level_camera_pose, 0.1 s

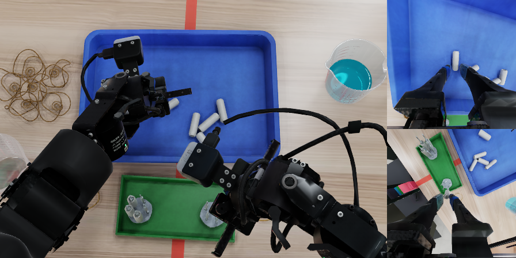R 45 770 156, -27 95 15, 48 0 88, 12. L -81 881 347, 5 94 35, 98 -11 15, 19. Camera 900, 0 95 32, 100 0 0
R511692289473595515548500588012 L480720337505594535598489515019

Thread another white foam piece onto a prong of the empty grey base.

R511693289473595515548500588007
